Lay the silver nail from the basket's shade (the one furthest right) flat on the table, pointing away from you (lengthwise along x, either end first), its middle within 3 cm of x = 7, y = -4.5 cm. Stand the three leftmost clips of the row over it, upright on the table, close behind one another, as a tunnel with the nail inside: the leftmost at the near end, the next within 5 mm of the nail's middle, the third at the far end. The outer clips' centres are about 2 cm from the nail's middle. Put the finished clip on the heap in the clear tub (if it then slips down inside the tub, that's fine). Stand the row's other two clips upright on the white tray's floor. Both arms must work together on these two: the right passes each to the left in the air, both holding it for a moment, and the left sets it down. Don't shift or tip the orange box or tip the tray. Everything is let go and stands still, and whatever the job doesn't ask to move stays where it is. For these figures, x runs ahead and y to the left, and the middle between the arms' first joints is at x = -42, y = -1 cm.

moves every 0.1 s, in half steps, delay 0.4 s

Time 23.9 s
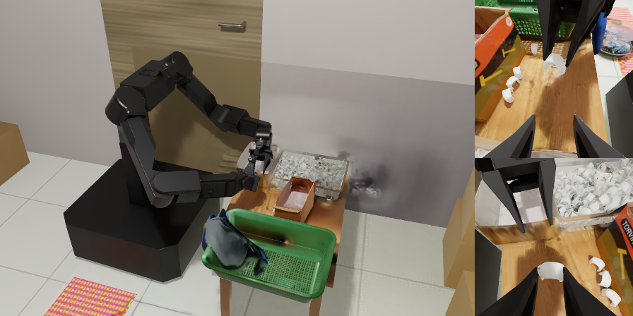C534 R518783623540556572588500452027e436734552 L522786638483556419402502522040e487763737

R500504506498492501500 L496500482502506499500
R502502506498494501500 L498496482
R502502506498494501500 L498496482
R501504504 L498496482
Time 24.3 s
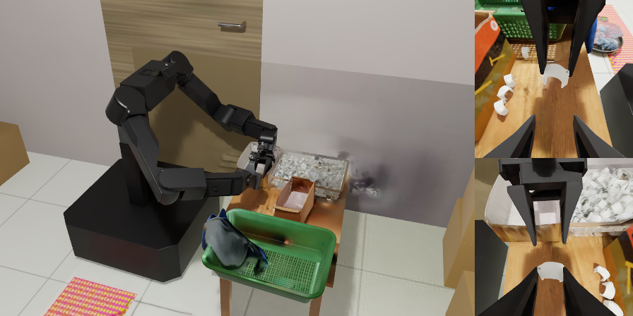C534 R518782624532557576592500461027e440731554 L521787634474557422405500531040e492760731

R501506504 L500496487e511488494
R499506504 L502496493e512488498
R499506504 L506496498
R499506504 L510496503
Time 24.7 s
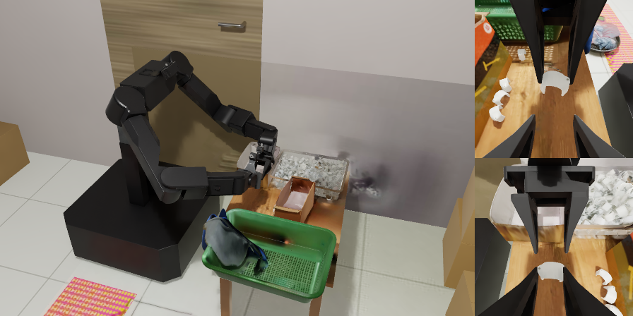C534 R518782625529557577594500465027e442730555 L520788632473557423406500533040e493760729

R501504502 L510496503
L507496502
L503498503
hold
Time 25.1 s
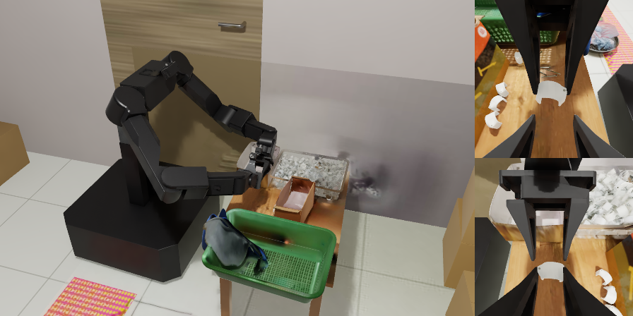C534 R518782625528557577594500465027e442730555 L519788630472557423406500535040e494759728

hold
hold
hold
L497498492
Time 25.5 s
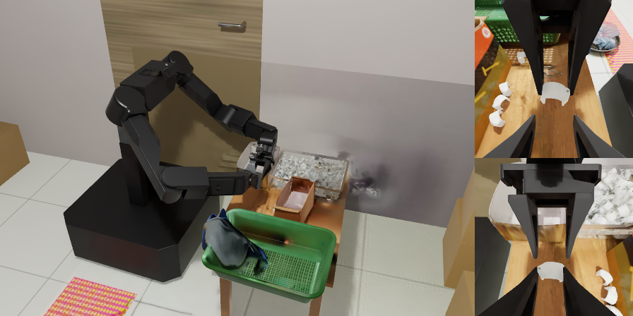C534 R518783625528557577594500465027e442730555 L520787630472558423406501534040e494758728

L495496487
L493496486
L492494484
L490494478
L487492475
L487490477
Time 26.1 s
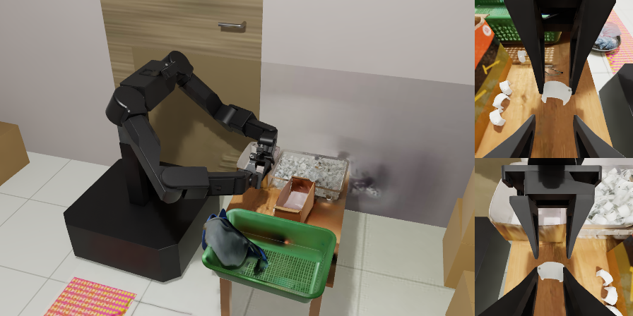C534 R518783625528557577594500466027e442730555 L520787630473558423406500533040e494758728

L490490478
L491490482
L490492484
L491494488
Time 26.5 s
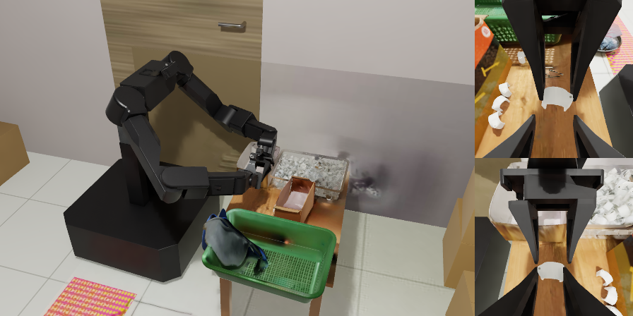C534 R518783625528557577594500466027e442730555 L520788628473558423406500533040e494759727

L492494490
L492494490
L492494490
L492496490
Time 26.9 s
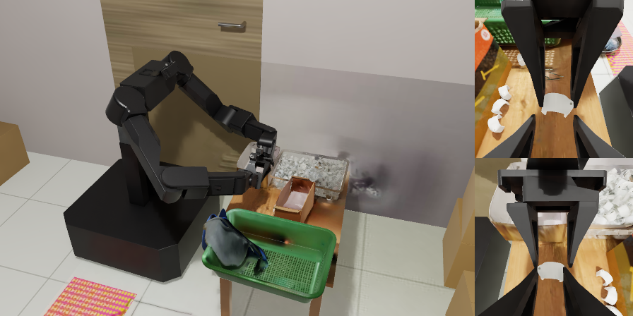C534 R518783625528557577594500466027e442730555 L519787627473558423406500533040e494759726

L496498495
hold
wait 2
L500500500500500500483
L500500500500500500483
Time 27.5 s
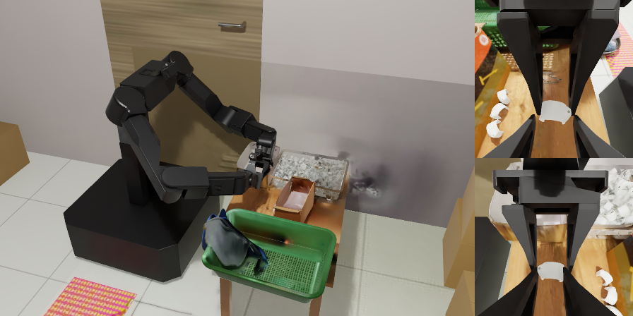C534 R518783625528557577594500466027e442730555 L518786626472558423406500534040e494759725

L500500500500500500491
hold
hold
hold
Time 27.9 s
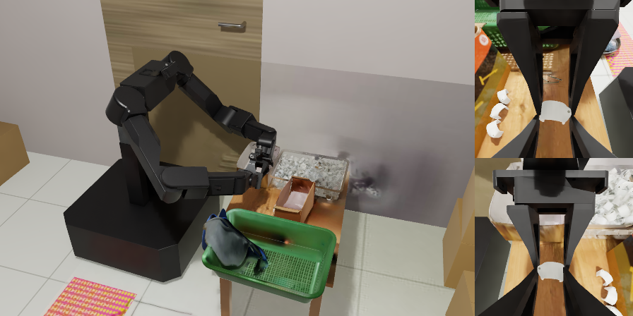C534 R518783625528557577594500466027e442730555 L518786626472558423406500534030e494759725

L500500500500500500506
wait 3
R500500500500500500514
R500500500500500500513
R500500500500500500508
hold
hold
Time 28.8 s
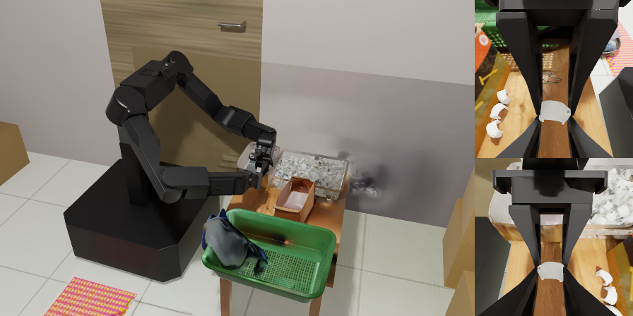C534 R518783625528557577594500466029e442730555 L518786626472558423406500534028e494759725

hold
R496492489 L505498513
R492484479 L510496528
R492484467499510498500 L516494543503490501500
R492490454497520499500 L523496558507480502500
R486502461498526501500 L513498559507472502500
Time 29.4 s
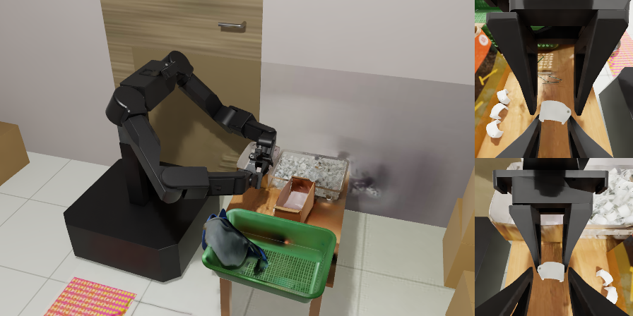C534 R518783625528557577594500466039e442730555 L518786626472558423406500534028e494759726

R485512476500532500500 L498506554508466504500
R476522487503532501500 L488500549508466504500
R474520488503532501500 L491490546507466502500
R481514483501534502500 L496486548504466501500
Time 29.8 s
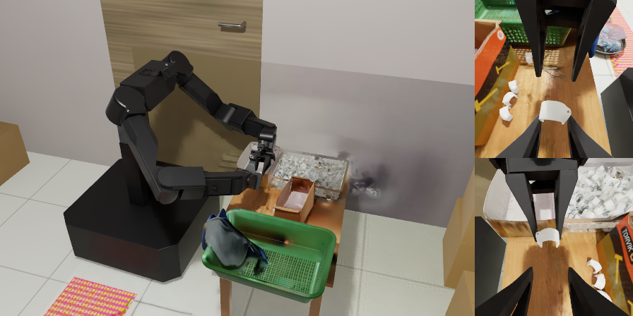C534 R519780619536559572590498457039e438729552 L522783632480559422403500525028e493759732

R481512483501534502500 L495490551507466502500
R480514486500534500500 L498500558510464503500
R477518485500534500500 L500498559509464501500
R478518487501532502500 L503502567509464501500
